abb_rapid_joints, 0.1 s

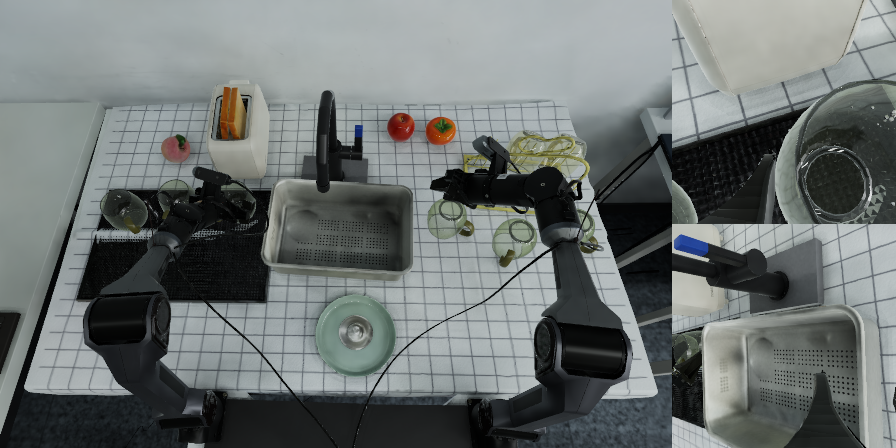R joints -6 100 -85 47 60 -9, 432 -197 216, 40 59 -70, -5 -75 -66, 38. L joints 5 105 -63 -54 19 67, 467 283 87, 63 -19 -75, -29 -96 0, 89. Camera 9 -1 937, 42 3 -91, 3 -100 -2
T_ROB_R: MoveAbsJ [-6.3,99.8,-84.6,47.2,60.4,-9.2], vmax, fine, tool0;
T_ROB_R: g_MoveTo 38.1;
T_ROB_L: MoveAbsJ [5.3,104.5,-63.3,-53.9,19.1,67.4], vmax, fine, tool0;
T_ROB_L: g_MoveTo 89.3;

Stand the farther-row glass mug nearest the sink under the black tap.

T_ROB_R: MoveAbsJ [-5.0,102.1,-87.4,50.7,62.0,0.7], vmax, fine, tool0;
T_ROB_R: g_MoveTo 37.9;
T_ROB_L: MoveAbsJ [5.0,96.8,-64.4,-41.9,21.8,54.1], vmax, fine, tool0;
T_ROB_L: g_MoveTo 48.3;
